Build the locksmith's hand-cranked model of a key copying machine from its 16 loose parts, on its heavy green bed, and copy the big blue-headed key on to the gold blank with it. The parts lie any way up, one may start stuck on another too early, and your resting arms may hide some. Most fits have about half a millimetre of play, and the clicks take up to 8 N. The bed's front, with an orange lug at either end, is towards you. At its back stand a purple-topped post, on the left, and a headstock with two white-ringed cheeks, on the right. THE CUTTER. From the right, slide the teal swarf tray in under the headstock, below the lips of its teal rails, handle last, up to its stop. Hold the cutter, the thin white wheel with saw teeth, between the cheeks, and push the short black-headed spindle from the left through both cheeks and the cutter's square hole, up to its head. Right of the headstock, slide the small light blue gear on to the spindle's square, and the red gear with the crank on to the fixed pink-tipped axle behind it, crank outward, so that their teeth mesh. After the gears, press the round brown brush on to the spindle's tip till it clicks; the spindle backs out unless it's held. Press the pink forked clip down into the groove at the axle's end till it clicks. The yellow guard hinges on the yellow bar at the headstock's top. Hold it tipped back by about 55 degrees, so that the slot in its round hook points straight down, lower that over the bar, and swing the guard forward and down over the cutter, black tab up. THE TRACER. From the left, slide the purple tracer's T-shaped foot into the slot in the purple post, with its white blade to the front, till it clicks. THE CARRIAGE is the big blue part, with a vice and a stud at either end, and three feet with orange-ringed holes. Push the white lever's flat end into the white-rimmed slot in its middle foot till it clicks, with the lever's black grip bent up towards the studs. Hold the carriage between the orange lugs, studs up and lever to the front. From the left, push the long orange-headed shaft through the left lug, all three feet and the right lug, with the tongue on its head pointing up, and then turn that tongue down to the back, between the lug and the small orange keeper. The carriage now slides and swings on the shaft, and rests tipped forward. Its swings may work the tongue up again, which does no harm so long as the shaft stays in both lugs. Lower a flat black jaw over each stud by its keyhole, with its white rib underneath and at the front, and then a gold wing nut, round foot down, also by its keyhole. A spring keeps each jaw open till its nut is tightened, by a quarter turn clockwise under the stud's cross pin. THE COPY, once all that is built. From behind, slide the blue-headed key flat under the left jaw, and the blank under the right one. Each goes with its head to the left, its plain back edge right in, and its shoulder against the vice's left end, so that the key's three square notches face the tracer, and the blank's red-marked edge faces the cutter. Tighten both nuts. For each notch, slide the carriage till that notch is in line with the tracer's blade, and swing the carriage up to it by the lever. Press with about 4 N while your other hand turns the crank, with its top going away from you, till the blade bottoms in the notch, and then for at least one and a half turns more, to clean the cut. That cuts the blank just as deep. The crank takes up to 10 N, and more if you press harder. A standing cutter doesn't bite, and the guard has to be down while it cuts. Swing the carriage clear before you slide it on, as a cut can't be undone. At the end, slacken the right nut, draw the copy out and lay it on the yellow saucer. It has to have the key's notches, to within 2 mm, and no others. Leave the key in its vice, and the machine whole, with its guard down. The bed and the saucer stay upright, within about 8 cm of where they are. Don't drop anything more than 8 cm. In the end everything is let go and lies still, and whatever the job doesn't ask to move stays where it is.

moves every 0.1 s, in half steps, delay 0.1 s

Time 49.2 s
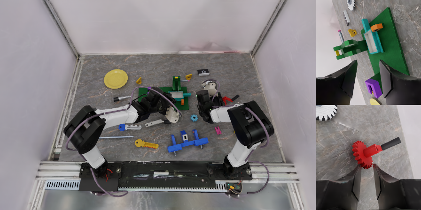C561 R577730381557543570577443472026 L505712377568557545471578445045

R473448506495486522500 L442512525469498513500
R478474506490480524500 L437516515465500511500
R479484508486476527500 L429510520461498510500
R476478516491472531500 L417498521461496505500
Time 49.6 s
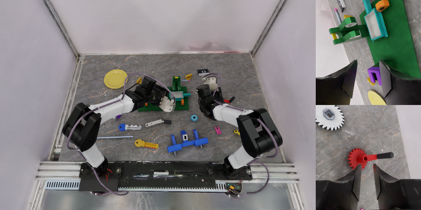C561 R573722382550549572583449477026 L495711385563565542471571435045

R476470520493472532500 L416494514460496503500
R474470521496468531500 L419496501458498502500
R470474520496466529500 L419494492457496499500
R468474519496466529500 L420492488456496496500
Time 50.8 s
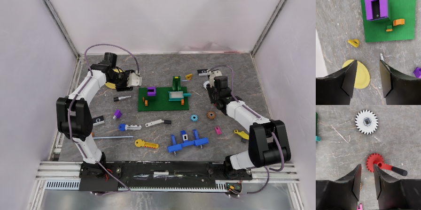C561 R565718386502566575597480515026 L454707395559576526493537407045

R461438510514458528500 L438534476469488471500
R464438509515460526500 L449526476470488472500
R461432505517458527500 L448524474472486469500
R460426503520456526500 L447524471471484466500
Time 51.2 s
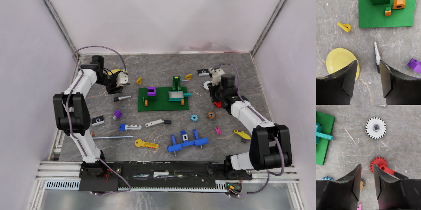C561 R562715386485564575596490528026 L441713395563575523505525403045

R462430501518460523500 L460518472475488468500
R462422497522456525500 L454518470474484465500
R462422493522456525500 L459514469476484464500
R466426492523460523500 L469506471480486465500
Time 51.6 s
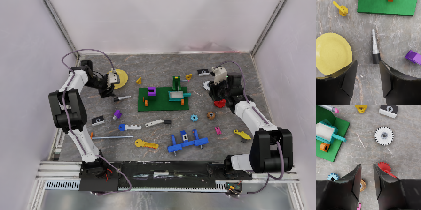C561 R559709386468559574591498541026 L430718394567570523517515403045

R466420488526458522500 L475510476484486467500
R465420485527456522500 L491512481487490469500
R469424485526460520500 L501512483488492471500
R470430483527460518500 L513516484489496476500
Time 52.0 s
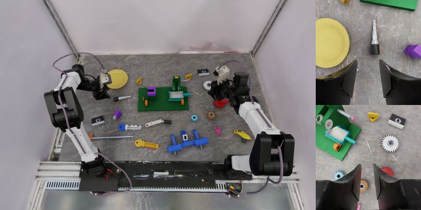C561 R557704385453551572585503553026 L423721393571566525526509404045

R470438483527462518500 L522518483492498479500
R475444483528464516500 L529518484493500482500
R477448482526468515500 L531520483492500483500
R480456485523474512500 L529516482492500483500
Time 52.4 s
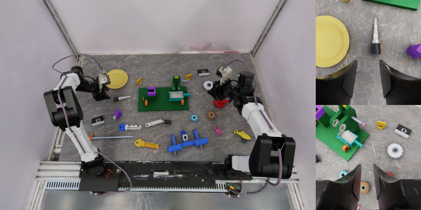C561 R555700383441543568578506563026 L423723393572564526527508404045

R482462481523474512500 L525512482489500485500
R483468478523474512500 L526508480487500484500
R487470475525472513500 L526506479487500484500
R488468477522476509500 L526504479487500484500
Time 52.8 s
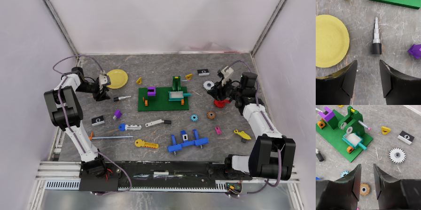C561 R553698382435538566573506569026 L422724394572564527527509404045

R487466484521480507500 L526502479489500485500
R488468488517484505500 L524504480489500485500
R489470489516488504500 L519504480490500487500
R491474490516488504500 L513504484492500492500
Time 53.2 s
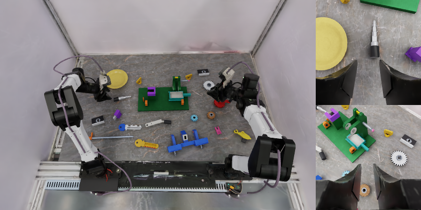C561 R553697381431534564569505572026 L424724393575561526528506404045

R491474490516490504500 L507500490495500496500
R492478492514490504500 L502498496
R493484495507492503500
R496492498
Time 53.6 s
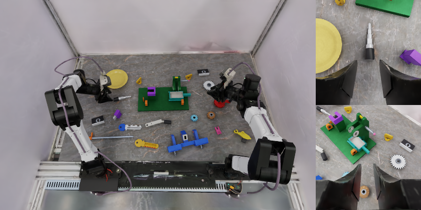C561 R552695380428530563567502574026 L426725391577559523528502404045

L497498503
L496498505
L496498505
R501502503 L497500503
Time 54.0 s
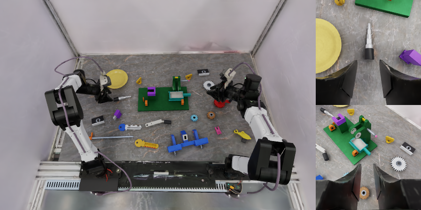C561 R552694379427528562565502576026 L426725390577559523528501404045

R501502503 L497498503
R501502503 L497498503
R501502503 L497498503
L497498503
L498500504
L498498504
L505514504
R502504501 L509526504
R503506499 L514536504
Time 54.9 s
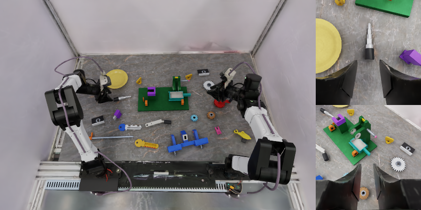C561 R552693379427528562565501576026 L426725391577559524528502404045

R501504498 L513536499
L513536499
L511534500
L510536498
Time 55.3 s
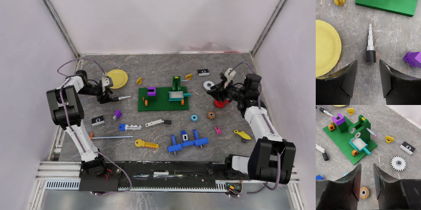C561 R552694379427529562565502576026 L428728392577559524527504404045

L510532496
L509530495
L510530496
L511532494494498499500
